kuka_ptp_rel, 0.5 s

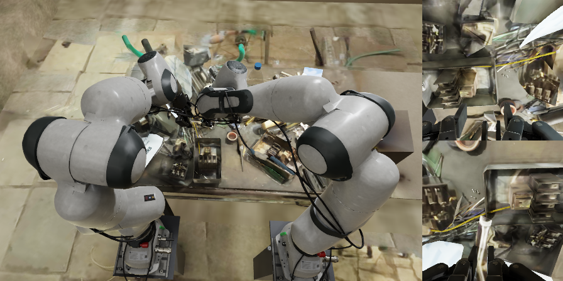R joints 31 8 8 -129 26 146 108, 432 97 189, 0 33 -94, -100 -1 0, 17. L joints 16 -11 -27 -143 -32 130 -76, 428 152 206, -4 -32 -95, 100 -6 -2, 50. Camera -197 24 1115, 50 3 -86, 5 -100 -1

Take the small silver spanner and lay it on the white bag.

R: GRIP(0.0)
L: PTP_REL {A1 -0.09, A2 0.33, A3 0.22, A4 0.00, A5 -0.38, A6 -0.02, A7 0.83}
L: GRIP(49.6)
